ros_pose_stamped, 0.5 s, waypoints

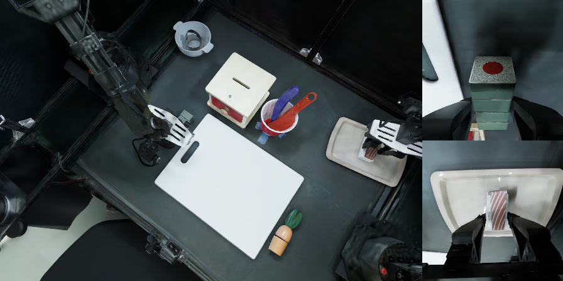R 259 -303 38, 2 1 -100, 19 -98 -1, 37. L -6 203 22, 38 1 -92, -1 100 0, 35. Camera -126 -11 703, 18 15 -97, 59 -80 -2
right_pose: {position: {x: 0.2595, y: -0.3027, z: 0.0378}, orientation: {x: -0.995, y: -0.095, z: -0.010, w: 0.006}}
right_gripper: {position: 0.0372}
left_pose: {position: {x: -0.0063, y: 0.2031, z: 0.0220}, orientation: {x: -0.005, y: 0.981, z: 0.002, w: 0.195}}
left_gripper: {position: 0.0353}

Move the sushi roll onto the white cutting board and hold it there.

right_pose: {position: {x: 0.2541, y: -0.3071, z: 0.0467}, orientation: {x: -0.995, y: -0.096, z: 0.000, w: -0.001}}
right_gripper: {position: 0.0375}
left_pose: {position: {x: -0.0052, y: 0.2054, z: 0.0479}, orientation: {x: -0.005, y: 0.981, z: 0.002, w: 0.195}}
left_gripper: {position: 0.0000}
